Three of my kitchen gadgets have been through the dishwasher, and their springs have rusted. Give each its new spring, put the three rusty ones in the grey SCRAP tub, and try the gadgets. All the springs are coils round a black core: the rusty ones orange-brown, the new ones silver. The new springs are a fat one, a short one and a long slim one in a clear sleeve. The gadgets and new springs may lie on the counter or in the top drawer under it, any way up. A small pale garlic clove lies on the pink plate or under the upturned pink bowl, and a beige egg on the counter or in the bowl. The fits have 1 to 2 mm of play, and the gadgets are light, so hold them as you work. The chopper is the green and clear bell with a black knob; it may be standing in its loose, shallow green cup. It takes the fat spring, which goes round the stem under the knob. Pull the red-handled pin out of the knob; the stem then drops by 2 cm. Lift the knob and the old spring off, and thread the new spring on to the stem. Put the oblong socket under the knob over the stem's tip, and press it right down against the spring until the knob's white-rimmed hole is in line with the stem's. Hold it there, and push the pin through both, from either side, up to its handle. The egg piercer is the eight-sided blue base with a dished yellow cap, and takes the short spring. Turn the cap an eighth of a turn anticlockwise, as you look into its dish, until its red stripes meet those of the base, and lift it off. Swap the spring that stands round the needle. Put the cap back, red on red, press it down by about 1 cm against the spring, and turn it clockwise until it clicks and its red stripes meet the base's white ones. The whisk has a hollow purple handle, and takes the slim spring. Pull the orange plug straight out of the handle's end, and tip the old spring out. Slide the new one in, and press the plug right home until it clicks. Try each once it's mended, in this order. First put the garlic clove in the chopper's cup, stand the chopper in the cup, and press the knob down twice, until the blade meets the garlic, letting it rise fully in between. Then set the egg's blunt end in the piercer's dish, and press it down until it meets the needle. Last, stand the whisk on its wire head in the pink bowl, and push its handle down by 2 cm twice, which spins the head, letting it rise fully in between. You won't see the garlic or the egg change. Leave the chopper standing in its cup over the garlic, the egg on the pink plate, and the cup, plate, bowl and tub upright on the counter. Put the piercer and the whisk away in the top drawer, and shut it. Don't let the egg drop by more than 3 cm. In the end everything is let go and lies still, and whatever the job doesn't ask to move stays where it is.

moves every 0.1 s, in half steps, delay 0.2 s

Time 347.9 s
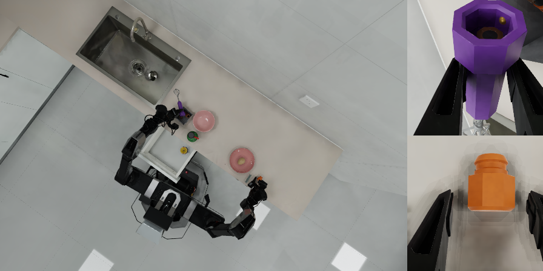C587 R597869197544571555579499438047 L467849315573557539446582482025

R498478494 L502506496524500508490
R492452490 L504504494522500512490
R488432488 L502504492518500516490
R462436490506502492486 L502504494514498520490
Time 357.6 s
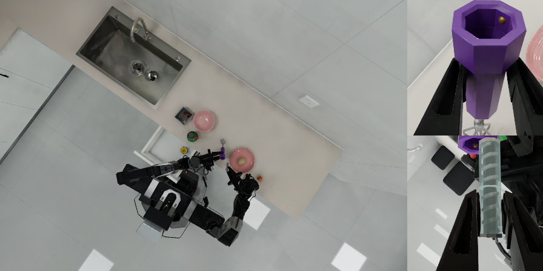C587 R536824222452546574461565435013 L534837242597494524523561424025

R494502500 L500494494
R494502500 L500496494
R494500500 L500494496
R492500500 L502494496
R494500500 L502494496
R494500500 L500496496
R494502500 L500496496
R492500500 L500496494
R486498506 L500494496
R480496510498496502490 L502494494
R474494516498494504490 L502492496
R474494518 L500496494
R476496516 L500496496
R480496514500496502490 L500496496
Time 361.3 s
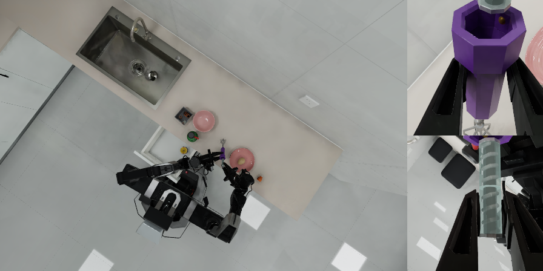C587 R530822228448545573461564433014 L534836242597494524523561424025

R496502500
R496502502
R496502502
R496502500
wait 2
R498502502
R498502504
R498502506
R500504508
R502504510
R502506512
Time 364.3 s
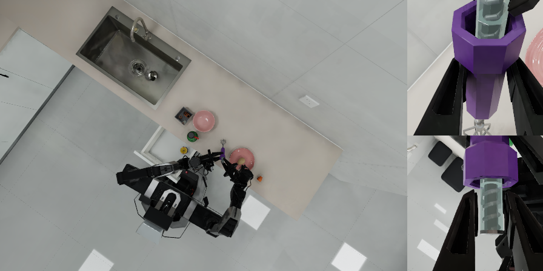C587 R530829234448545572461563433022 L534836241597493524523561424025

hold
hold
hold
R504494494
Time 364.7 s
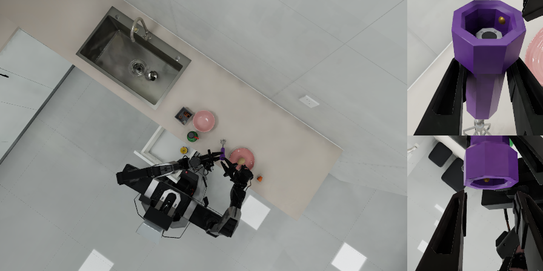C587 R530829234448545572461563433029 L534836241597494524523561424025

R508488486
R518480472502500496500
R532472462504502492500
R550490469508502476521
R562514479512504460521
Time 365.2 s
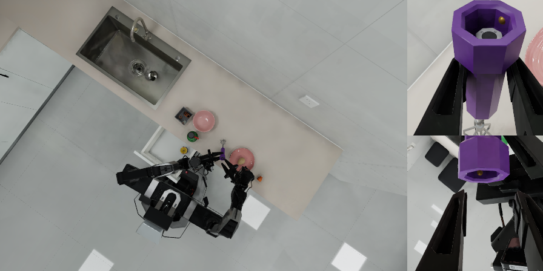C587 R532828231448547572463563432029 L534836241597494524523561424025

R572536483513504450511
R576546483511502446500
R578548479507502446500
R578546477505502446500
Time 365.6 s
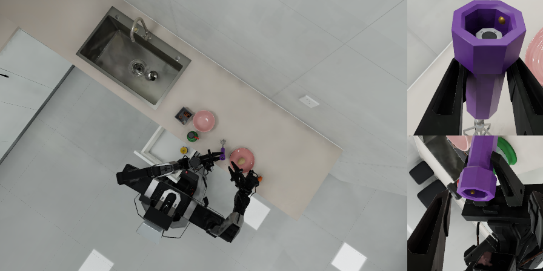C587 R544831227463553576485578439049 L534836241597494524523561424025

R576546471501500446500
R576544467497500444500
R574544461493498446500
R573542457491496446500
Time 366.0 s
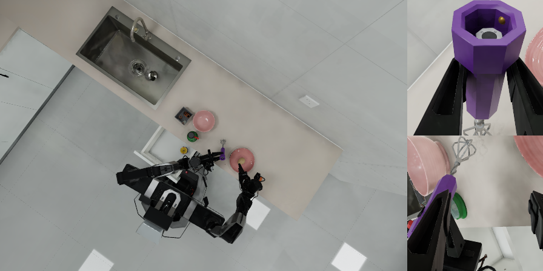C587 R559839223486561578520579442049 L534836241597494524523561424025

R573540453487498446500
R571540449485498448500
R567538445481496450500
R567536441479496450500
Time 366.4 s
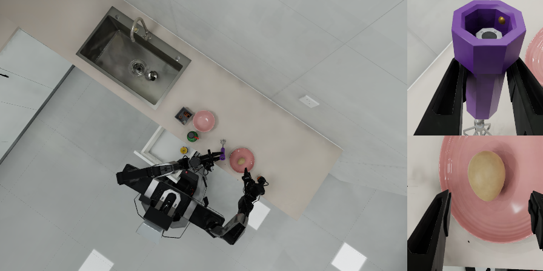C587 R574847215510567574552560439049 L534836241597494524523561424025

R561532439475494454500
R559532435473496456500
R549526441474496462500
R539524446476498470500
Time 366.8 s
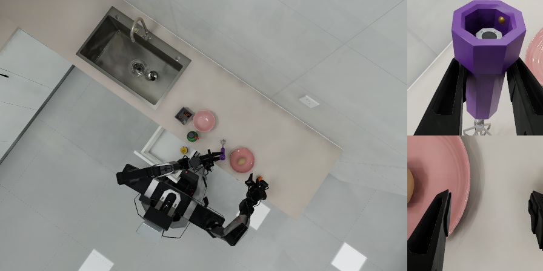C587 R587853204532570564572526435049 L534836241597494524523561424025

R524516462484498482500
R516510474490500490500
R510506486494502494500
R504504492
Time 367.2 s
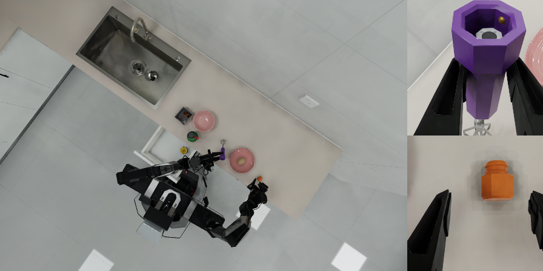C587 R593856196544571555576502436049 L534836241597494524523561424025

R500504496
R500502496
hold
hold
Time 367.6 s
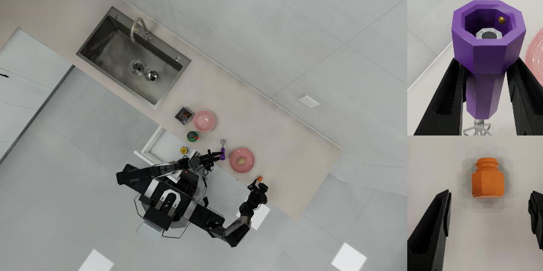C587 R594856195546570554576500435049 L534836241597494524523561424025

R502510500
R504518502500498500500
R506536506
R510550508498498502500
R508554508
R508552506
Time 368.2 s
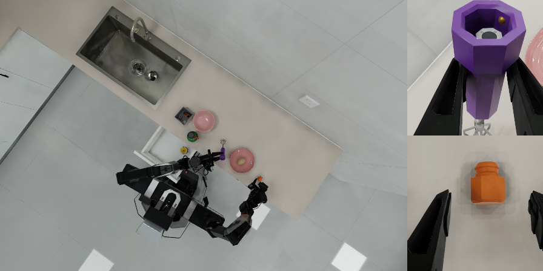C587 R595860196547570555577499436049 L534836241597494524523561424025

R504538504
R502528502
R502516502
R502510502
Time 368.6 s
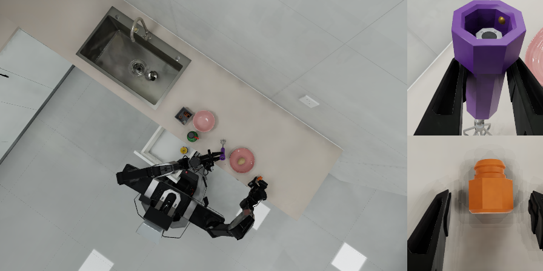C587 R597868197546571554577499436049 L534836241597494524523561424025

R500504500
R500498500
R500496500502498500460
R500498500502498500460
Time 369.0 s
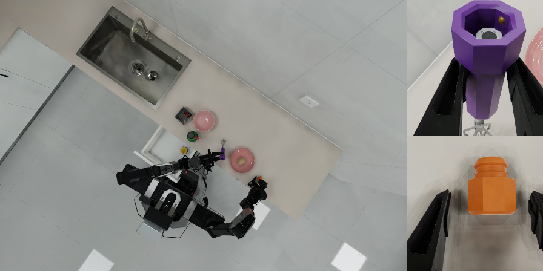C587 R597869198546571554577499436049 L534836241597494524523561424025

R502500498500500500465
R502500498500500500473
R502500498500500500473
R502500498500500500473
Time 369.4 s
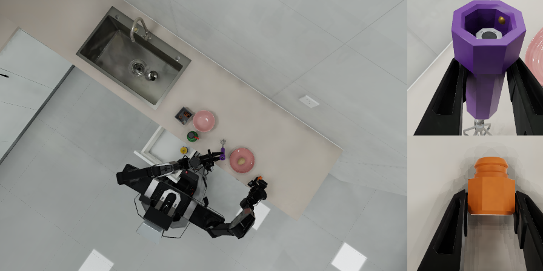C587 R597869198545571554577500437028 L534836241597494524523561424025

R502476498
R502452498
R504456500
R506472504
R502492500
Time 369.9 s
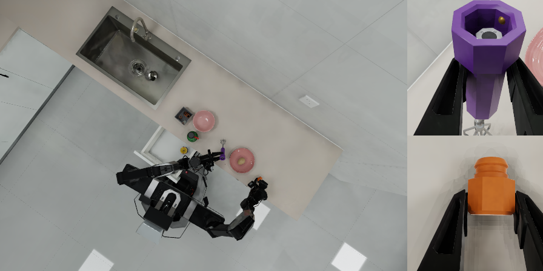C587 R597864198545571554577500437028 L534836241597494524523561424025

hold
hold
hold
R490490516506500510490
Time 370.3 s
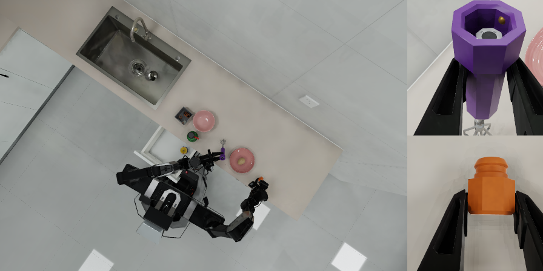C587 R597863198545571555577500437028 L534836241597494524523561424025

R480482532512500518490
R459462558520502534490
R439446579525500548490
R427428585525500550490
R423424577521500552490
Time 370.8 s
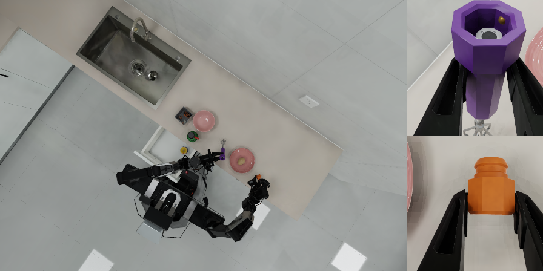C587 R591860204531573560573522435028 L534836241597494524523561424025

R413420567515500556490
R411418557511500556490
R405426549509500556490
R403436543505500558490
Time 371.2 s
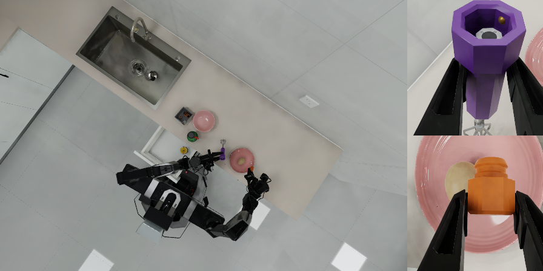C587 R575847218503572569554557439028 L534836241597494524523561424025

R400450533499500558490
R402456529495500558490
R402460521491498558490
R404460517489498558490
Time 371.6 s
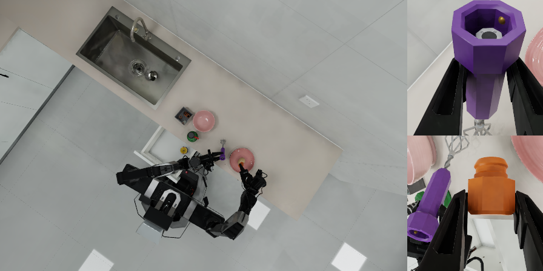C587 R556835225475565571523576439028 L534836241597494524523561424025

R406460511483498558490
R408460507481496554490
R434476511486496538490
R456494513490496524490
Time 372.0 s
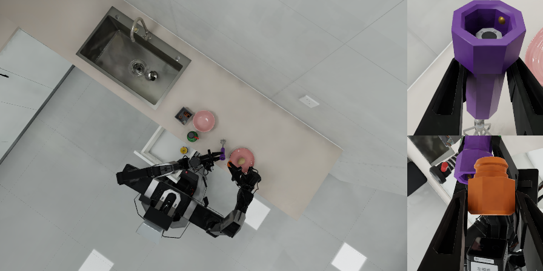C587 R537826228449555566490572432028 L534836241597494524523561424025

R480508514494498512490
R490512512
R496506506
R496502504
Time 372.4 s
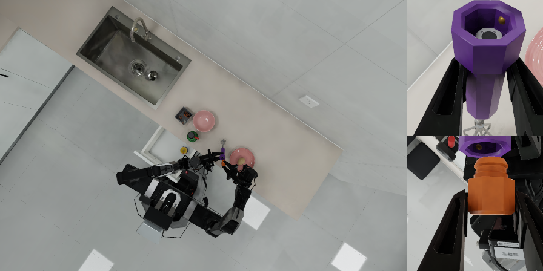C587 R530825230440551562481566427028 L534836241597494524523561424025

R496500502
R496500502
R496500502
R496500502
R496500502
R496500502
R496500502
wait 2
